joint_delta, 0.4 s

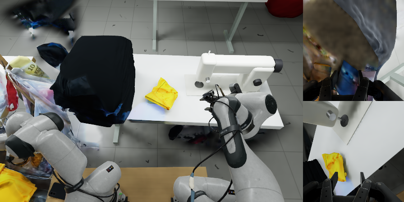R joints -4 -49 -16 -153 23 126 24, 400 -272 912, 48 38 -79, -62 -48 -62, 55. L joints 47 51 20 -98 -52 140 37, 310 809 454, 27 -6 -96, 87 -42 27, 50. Camera -107 -7 1707, 55 1 -84, 2 -100 1

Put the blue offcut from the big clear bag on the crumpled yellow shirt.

R500500500500500500500501 L503510495507495505504501
